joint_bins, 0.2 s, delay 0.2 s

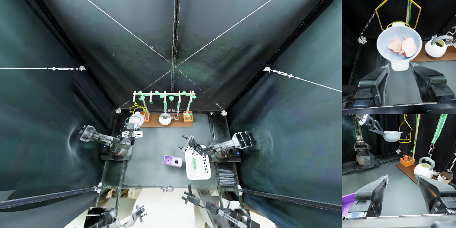R joints 12 -10 52 58 -53 -40, 54 -56 240, 49 86 -11, 87 -49 2, 60. L joints -14 -32 37 52 100 -104, 131 297 285, 81 3 -59, 3 -100 0, 43. Camera -217 19 1254, 44 -1 -90, 2 -100 2

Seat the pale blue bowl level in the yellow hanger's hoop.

128 128 128 128 128 128 255 147 128 131 133 115 138 104
